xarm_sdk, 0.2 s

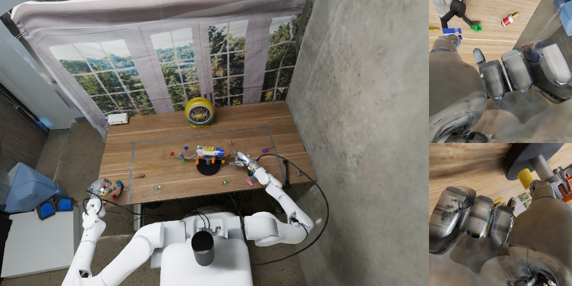R 530 -164 98, 14 82 -56, -98 17 1, 33, tips -38 -144 238, -37 -188 239, -11 -149 138, 8 -150 135, 27 -154 126. L 388 563 130, 28 -19 -94, 64 76 4, 25, tips -53 150 232, -51 182 232, -27 152 133, -6 155 129, 17 164 122. Camera -182 -35 1406, 55 -3 -84, -7 -100 -1
right.set_servo_cartesian([530.0, -164.2, 98.1, 179.0, 56.0, -100.7])
right.set_gripper_position(293)
right.move_thumb(-38.0, -144.3, 238.4)
right.move_index(-36.6, -187.6, 239.2)
right.move_middle(-11.1, -148.7, 138.0)
right.move_ring(8.4, -149.7, 135.2)
right.move_little(27.5, -154.4, 126.1)
left.set_servo_cartesian([388.2, 563.0, 129.6, 177.6, 19.6, 139.1])
left.set_gripper_position(223)
left.move_thumb(-52.7, 149.6, 232.2)
left.move_index(-50.9, 182.1, 232.0)
left.move_middle(-26.5, 151.8, 133.2)
left.move_ring(-5.7, 155.1, 129.0)
left.move_little(16.7, 163.7, 121.9)

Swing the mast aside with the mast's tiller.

right.set_gripper_position(283)
right.move_thumb(-38.1, -144.3, 238.4)
right.move_index(-36.6, -187.7, 239.2)
right.move_ring(8.4, -149.7, 135.3)
left.set_servo_cartesian([367.1, 593.1, 117.0, 176.6, 17.6, 140.8])
left.set_gripper_position(250)
left.move_index(-50.8, 181.9, 231.9)
